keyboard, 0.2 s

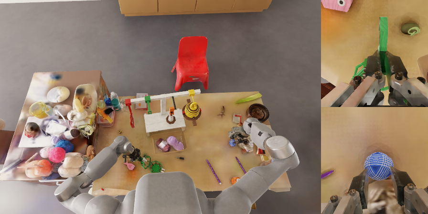R 530 1368 425, -3 100 0, -3 -1 100, 33. L -151 1379 287, 29 95 -12, 39 0 92, 8. Camera 1451, -1 89 46, 100 1 0

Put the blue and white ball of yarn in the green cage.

R> d4 w2 l1 L> x8
